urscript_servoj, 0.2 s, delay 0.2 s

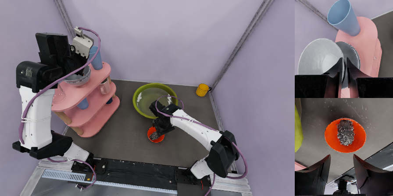R joints 45 90 74 -67 9 105, 216 -82 125, 16 -3 -99, -86 -50 -13, 51. L joints -12 89 138 -72 -19 25, 345 306 487, 92 13 -38, -8 -87 -49, 7. Camera -87 -35 827, 62 4 -79, 9 -100 2
servoj([0.7824, 1.5795, 1.2943, -1.1746, 0.1530, 1.8291]) # right
rq_move(110) # right
servoj([-0.2154, 1.5534, 2.4135, -1.2595, -0.3252, 0.4359]) # left
rq_move(235) # left

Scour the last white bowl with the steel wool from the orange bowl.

rq_move(107) # right
servoj([-0.1853, 1.5842, 2.4440, -1.3128, -0.2186, 0.3941]) # left
rq_move(255) # left
